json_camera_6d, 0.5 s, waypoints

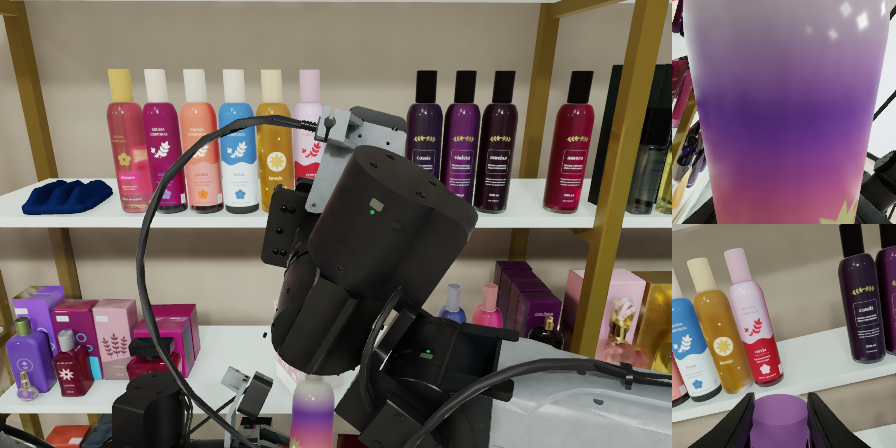R 1 -28 415, 5 -48 88, 97 22 7, 26. L -24 268 498, 99 3 12, 12 -21 -97, 46. Camera 498, 0 -95 -32
{"right": {"position": [0.001, -0.028, 0.415], "rotation": [0.223, -0.849, -0.479, 0.974, 0.218, 0.066], "gripper": 0.026}, "left": {"position": [-0.024, 0.268, 0.498], "rotation": [0.006, -0.977, 0.212, 0.125, -0.209, -0.970], "gripper": 0.046}}

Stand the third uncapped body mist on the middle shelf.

{"right": {"position": [0.024, 0.018, 0.423], "rotation": [0.088, -0.948, -0.307, 0.975, 0.019, 0.221], "gripper": 0.000}, "left": {"position": [0.011, 0.240, 0.562], "rotation": [-0.067, -0.998, 0.011, 0.406, -0.037, -0.913], "gripper": 0.001}}
